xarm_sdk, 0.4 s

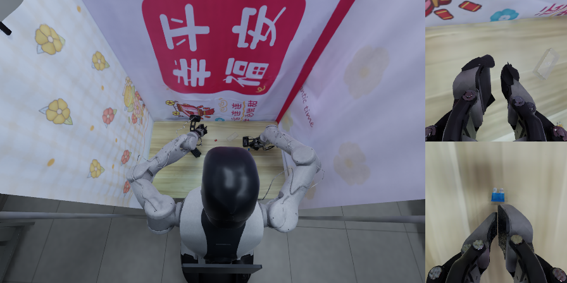R 469 -245 53, 0 34 -94, 100 -4 -2, 0. L 564 97 170, 71 -38 -60, -23 -92 31, 8. Camera -7 28 1303, 38 1 -92, 1 -100 -1
right.set_servo_cartesian([468.7, -244.7, 52.7, -178.9, -19.9, 87.3])
right.set_gripper_position(0)
left.set_servo_cartesian([563.7, 96.9, 169.8, 152.4, -47.5, 7.0])
left.set_gripper_position(55)

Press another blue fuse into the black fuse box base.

right.set_servo_cartesian([467.6, -249.9, 49.1, -179.6, -19.6, 85.5])
left.set_servo_cartesian([565.3, 98.3, 170.8, 152.4, -47.7, 7.1])
left.set_gripper_position(46)
